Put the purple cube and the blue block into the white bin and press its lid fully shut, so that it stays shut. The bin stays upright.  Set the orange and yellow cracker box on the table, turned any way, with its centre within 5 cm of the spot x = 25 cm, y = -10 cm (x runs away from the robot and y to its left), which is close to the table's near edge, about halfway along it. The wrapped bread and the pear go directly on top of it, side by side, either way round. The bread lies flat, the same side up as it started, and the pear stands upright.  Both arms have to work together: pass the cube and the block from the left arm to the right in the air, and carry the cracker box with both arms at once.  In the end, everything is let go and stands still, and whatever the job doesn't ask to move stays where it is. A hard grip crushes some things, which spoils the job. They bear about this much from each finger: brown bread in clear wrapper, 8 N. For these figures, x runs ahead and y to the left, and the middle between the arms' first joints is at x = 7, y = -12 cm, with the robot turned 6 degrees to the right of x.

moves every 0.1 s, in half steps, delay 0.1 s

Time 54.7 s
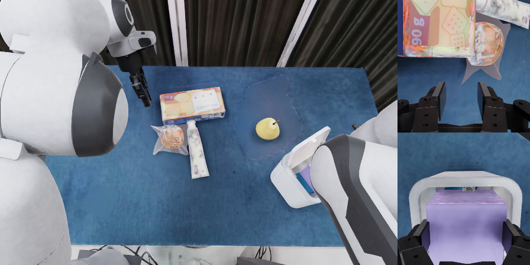C568 R578663288501600501415501447065e552555181 L460693351526582448516443419032e451572286

R504578513
R504570513494498503490
R502564511494498503490
R500550514494498503490
R499538517
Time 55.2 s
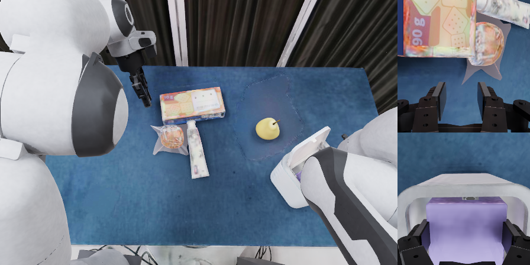C568 R579675288501600501415501447065e554552188 L460693351526582448516444419032e451572286

R498526515
R500518514
R500512514
R500510514
R500510514497498500515
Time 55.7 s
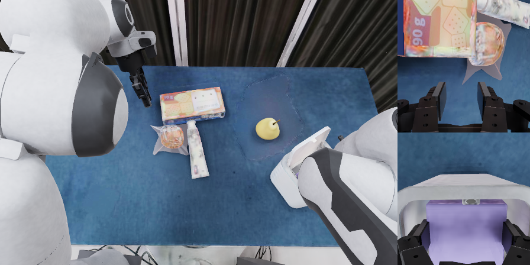C568 R578677288501600500415501447065e555550192 L460693351526582448516444419032e451572286

R500510514497498500515
R501510513497498500515
R500508511497498500507
R501506510
R501502507
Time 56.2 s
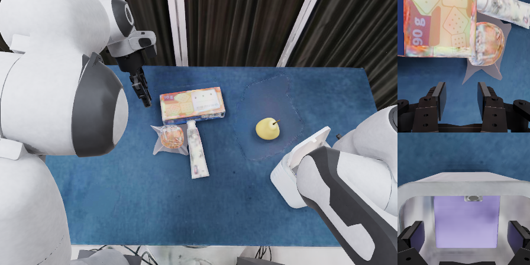C568 R578678290501600499416500446079e555549194 L460693351526582448516444419032e451572286

R503500503
hold
R503498497
R503498494
R503498494
R503498494
R503498494
R502470496
R502440496
R500394500
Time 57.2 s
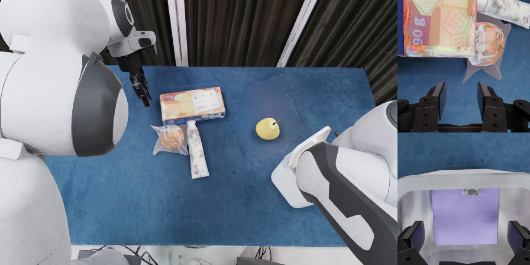C568 R578677290501600498416499446079e555550194 L460693351526582448516444419032e451572286

R498354504
R488334519503498500500
R479330530504496499500
R466368545503490500471
R451410559501486501471
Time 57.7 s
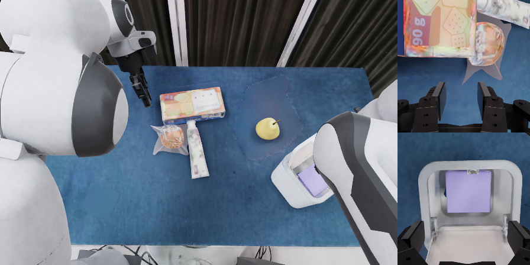C568 R577651295502600500417501445079e553553185 L460693351526582448516444419032e451572286

R440444567497484503472
R446474553494486505487
R443492562493486507460
R441502572493488507460
R433506584493486507460
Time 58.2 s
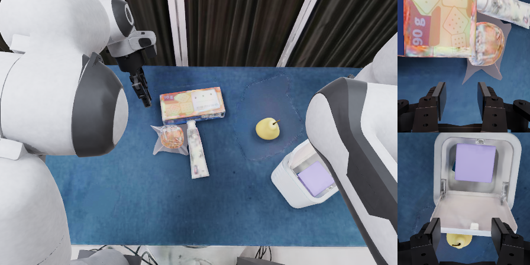C568 R570644305504600501422504437039e554551189 L460693351526582448516444419032e451572286

R441506572496488507464
R445526567496486507479
R448548562497486508494
R465568536497484508500
R480582511496480507500
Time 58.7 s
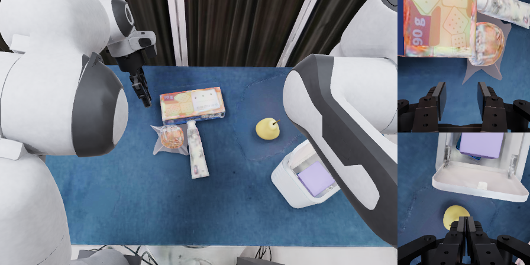C568 R564647316504600500428503431003e556548201 L460693351526582448516444419032e451572286

R505564473496480507500
R523542443497480506500
R528518439501484504497
R536498428504486504497
R541488418506486503497
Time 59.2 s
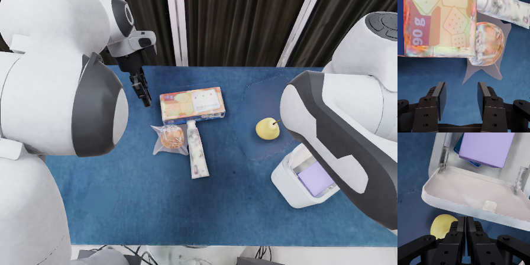C568 R567658311501600496436498423001e558547204 L460693351526582448516444419032e451572286

R535484421507486502500
R540494411504486502500
R544504404503484500500
R537506419501486499499
R538520421501486499499
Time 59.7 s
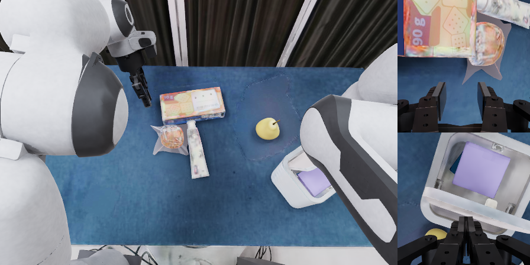C568 R574658300500600498443499418001e557550192 L460693351526582448516444419032e451572286

R537532422501486499499
R535546426501484501499
R533556433503484500499
R526558449503488500499
R518558461503490500499
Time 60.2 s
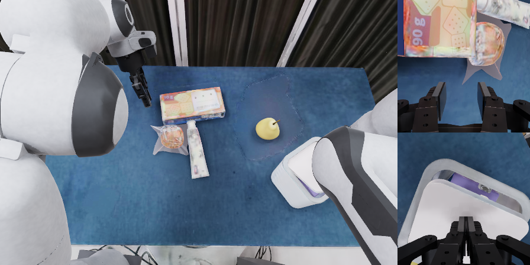C568 R580666290500600498449498414001e556552186 L460693351526582448516444419032e451572286

R511556471503494500499
R508556479
R506544483
R505534485
R505504485
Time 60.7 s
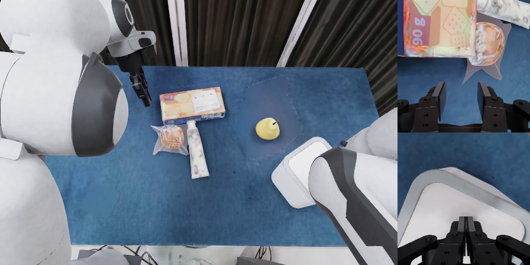C568 R581671288501600501450501413001e556552185 L460693351526582448516444419032e451572286

R503478486
R496436498
R485398511
R479384525500496500531
R469386534503496500531
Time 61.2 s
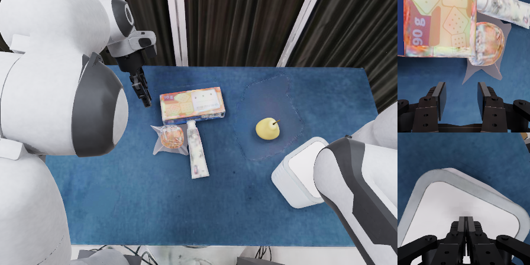C568 R581665289501600498451499413002e556553184 L460693351526582448516444419032e451572286

R469422523501498501530
R471458510500500503517
R476484498
R479494492
R479496492
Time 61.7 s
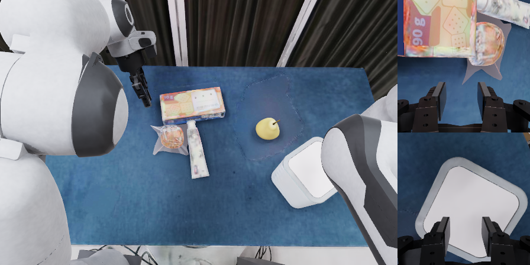C568 R580653293503600500453501412032e556554181 L460693351526582448516444419032e451572286

R480496494
R480494496
R485494498
R490492498
R497494500
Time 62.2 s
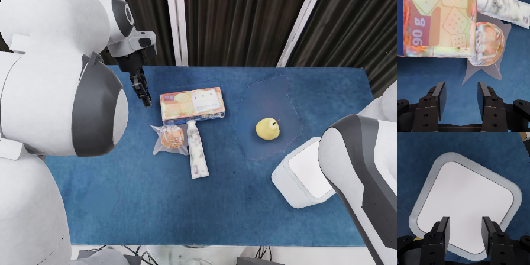C568 R577654293501600498452499412032e556554181 L460693351526582448516444419032e451572286

R501494499
hold
hold
hold
R503504500
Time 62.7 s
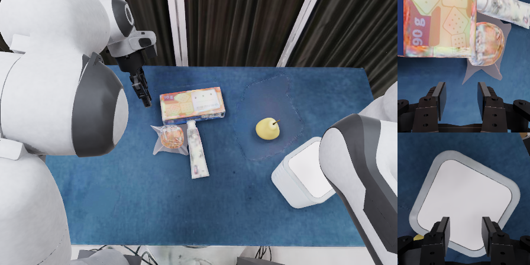C568 R577652293501600499452500412032e556555180 L460693351526582448516444419032e451572286

R503504500
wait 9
R488514517497494500500
R475524534494490503500
R460536557493484504500
R448544576490482507500
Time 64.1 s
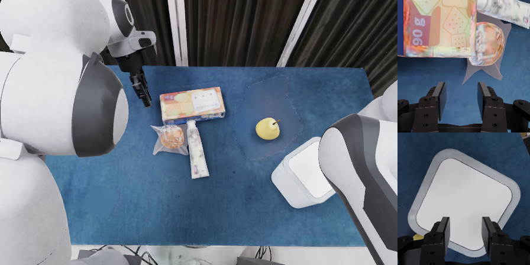C568 R575654294500600499454499411032e558553184 L460693351526582448516444419032e451572286

R443548589487480507500
R456536576488484505500
R456538579488482505500
R453538582490482507500
R446540589490480507500
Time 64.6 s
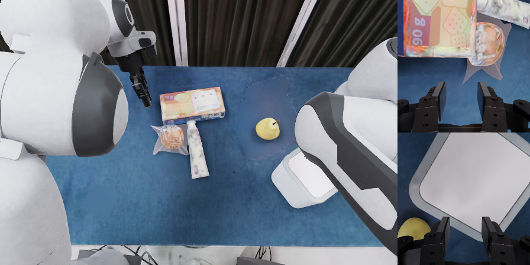C568 R567662304497600492463492408032e561548201 L460693351526582448516444419032e451572286

R453532576491482505500
R451536579491482505500
R449538583490482507500
R443542589491480508500
R451536579493482507500
